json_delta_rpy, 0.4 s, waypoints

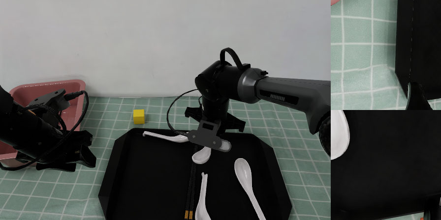R 452 -97 56, 27 -14 -95, 41 91 -2, 12. L 293 197 147, 22 -37 -90, -4 -93 37, 39. Camera 8 30 529, 75 0 -66, -1 -100 -1

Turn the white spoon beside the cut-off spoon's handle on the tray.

{"right": {"position": {"x": 1.7, "y": 3.1, "z": 9.0}, "rotation": {"roll": 0.8, "pitch": -1.1, "yaw": 0.0}, "grip": 0.00}, "left": {"position": {"x": 0.1, "y": 0.1, "z": 0.0}, "rotation": {"roll": 0.0, "pitch": -0.1, "yaw": -0.1}}}
